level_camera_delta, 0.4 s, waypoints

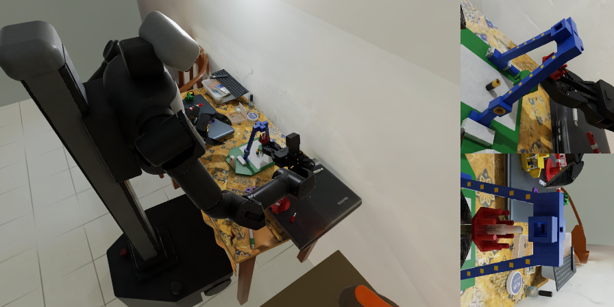R 154 855 828, -49 30 82, 86 -1 52, 10. L -1 853 885, 91 38 -16, -33 44 -83, 92. Camera 959, 0 74 67, 100 0 0

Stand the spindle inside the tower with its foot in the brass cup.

R495502508498500499490
